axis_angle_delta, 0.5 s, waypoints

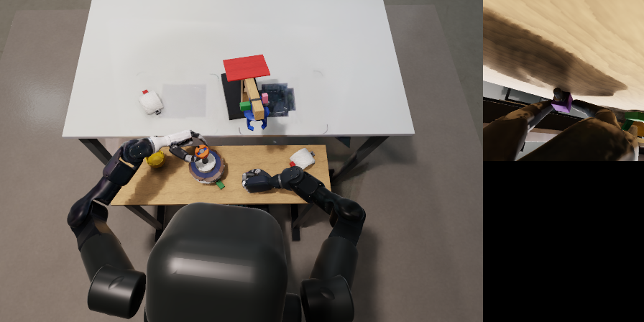R 425 -45 -77, 69 50 -51, -67 71 -21, 17, tips -1 93 167, 6 134 172, -6 102 117, -26 105 118, -44 107 116. L 435 108 102, -28 -81 -52, 94 -33 0, 46, tips -6 74 182, -5 140 187, 9 98 122, 27 101 123, 45 104 119. Camera 12 -37 1085, 37 1 -93, 4 -100 0

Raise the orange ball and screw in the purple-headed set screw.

right position: 0.1 0.1 1.0; rotation: -0.54 0.20 -0.81 0.2; gripper: 0.0; ring: 0.0 0.0 0.0; little: 0.0 0.0 0.0
left position: 0.0 0.0 0.0; gripper: 3.0; thumb: 0.0 -0.1 0.0; index: 0.0 0.0 0.0
